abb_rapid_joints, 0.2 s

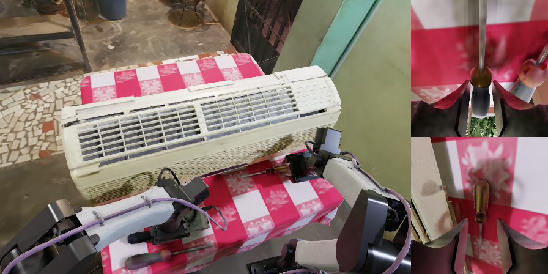R joints -28 79 41 -23 0 62, 284 -427 67, 42 -23 -88, -90 -5 -43, 38. L joints -62 117 79 -55 -1 27, 169 33 26, -1 5 -100, -100 -2 1, 29. Camera -20 15 777, 54 -22 -81, -23 -97 11
T_ROB_R: MoveAbsJ [-28.0,79.5,41.4,-22.9,0.3,62.3], vmax, fine, tool0;
T_ROB_R: g_MoveTo 38.3;
T_ROB_L: MoveAbsJ [-62.2,116.6,79.0,-55.5,-0.9,26.8], vmax, fine, tool0;
T_ROB_L: g_MoveTo 29.0;

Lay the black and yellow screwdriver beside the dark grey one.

T_ROB_R: MoveAbsJ [-27.8,80.8,41.0,-20.5,0.8,62.7], vmax, fine, tool0;
T_ROB_R: g_MoveTo 37.1;
T_ROB_L: MoveAbsJ [-62.5,116.5,78.5,-54.7,-0.8,26.2], vmax, fine, tool0;
T_ROB_L: g_MoveTo 0.0;
